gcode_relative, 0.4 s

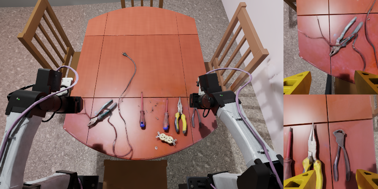R 348 -265 162, 45 -4 -89, -5 -100 2, 47. L 283 281 264, 40 0 -92, 0 -100 0, 53. Camera -8 -20 876, 48 3 -88, 1 -100 -3

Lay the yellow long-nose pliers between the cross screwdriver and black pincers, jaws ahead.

T1 G91 G1 X-22.5 Y-36.2 Z57.1 A-0.3 B-2.3 C0.3 S47.9
T2 G91 G1 X0.0 Y0.0 Z0.0 A0.0 B0.0 C0.0 S53.1
